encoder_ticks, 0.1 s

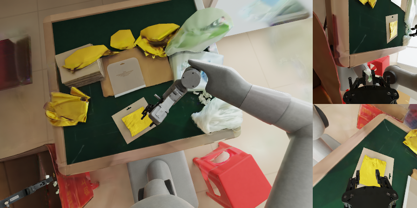R joints 77 48 -101 -87 40 -22 64, 337 -44 115, -36 70 -62, 78 59 21, 41. L joints -32 110 77 -96 -93 42 -56, 200 406 107, 18 -69 -70, 8 -70 71, 15. Camera 284 -70 703, 19 -4 -98, -24 -97 -1
2929,2590,900,1064,2503,1800,2776,41,1681,3297,2919,961,985,2530,1411,15

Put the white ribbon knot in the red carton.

2960,2605,897,1080,2463,1767,2823,42,1714,3336,2898,957,992,2509,1454,0
